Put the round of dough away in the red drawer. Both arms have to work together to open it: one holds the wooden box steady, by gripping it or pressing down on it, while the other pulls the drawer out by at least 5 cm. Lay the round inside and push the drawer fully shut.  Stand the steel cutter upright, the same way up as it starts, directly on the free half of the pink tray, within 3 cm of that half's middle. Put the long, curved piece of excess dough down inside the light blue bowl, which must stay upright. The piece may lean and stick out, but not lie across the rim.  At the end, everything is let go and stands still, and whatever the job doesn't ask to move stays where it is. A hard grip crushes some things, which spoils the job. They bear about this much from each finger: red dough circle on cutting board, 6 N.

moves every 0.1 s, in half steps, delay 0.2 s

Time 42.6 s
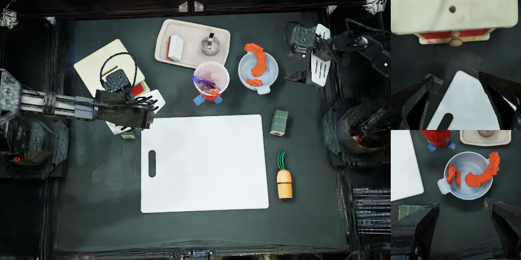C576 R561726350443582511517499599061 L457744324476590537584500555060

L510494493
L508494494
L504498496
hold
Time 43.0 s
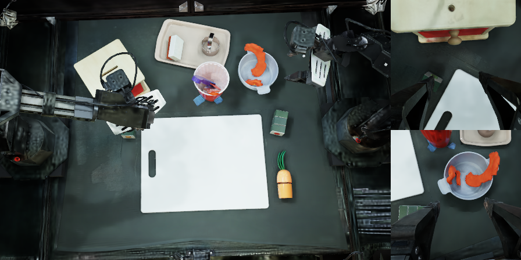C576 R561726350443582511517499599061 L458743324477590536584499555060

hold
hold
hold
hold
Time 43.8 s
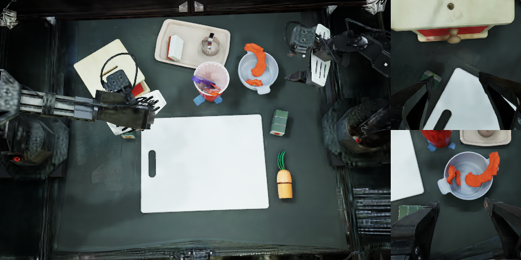C576 R561726350443582511517499599061 L459743324477590536584499555060

hold
hold
hold
hold
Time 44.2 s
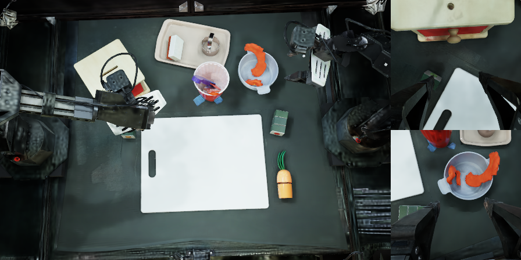C576 R561726350443582511517499599061 L459743324477590536584499555060

done
